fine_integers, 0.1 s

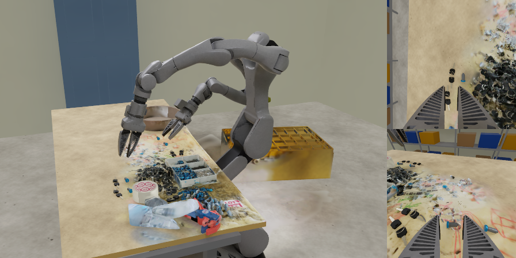R 424 -202 56, 74 23 -64, 29 -96 -1, 54. L 723 150 138, 34 3 -94, -94 -9 -34, 28. Camera 960 1686 808, -32 -88 -34, -94 34 0
42446,-20234,5634,-27012,-3994,-12695,5364,72335,15044,13774,-21269,19222,-3338,2837

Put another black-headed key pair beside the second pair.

42183,-20324,5450,-27060,-3977,-12620,5578,72338,15055,13774,-21271,19217,-3333,2964
